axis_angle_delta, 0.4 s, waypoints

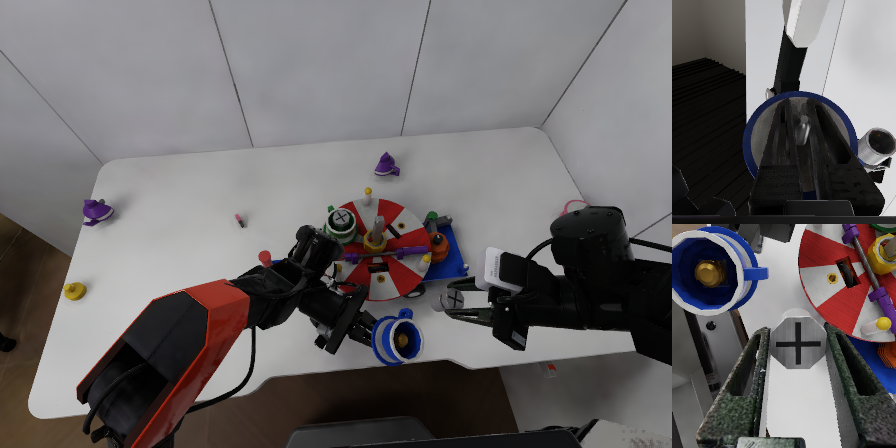R 209 -116 228, 30 65 -69, 93 -35 8, 29. L 178 -24 152, -58 -81 -10, 81 -57 -10, 8. Camera 73 61 688, 51 -5 -86, -9 -100 0

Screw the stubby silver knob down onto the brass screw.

right position: -4.9 5.1 0.7; rotation: 0.17 -0.32 0.93 14.4; gripper: 1.5
left position: -0.2 0.0 -0.1; rotation: 0.24 0.75 -0.62 0.9; gripper: 0.0
